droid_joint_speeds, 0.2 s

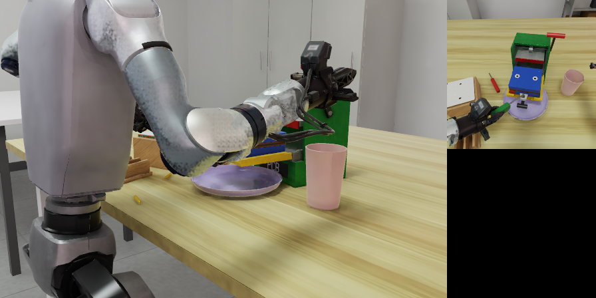R joints -8 -40 8 -13 36 -6 -18, 371 -224 249, 97 -3 25, 4 100 -1, 0. L joints 7 77 -25 -36 -52 10 -6, 226 104 110, 58 -64 -50, 74 67 0, 17. Camera -265 -676 291, 61 76 -22, 78 -62 0

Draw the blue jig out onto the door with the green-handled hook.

[0.00, 0.00, 0.00, 0.00, 0.00, 0.00, 0.00, 1.00, 0.13, 0.06, 0.04, 0.02, 0.02, -0.14, -0.07, 1.00]
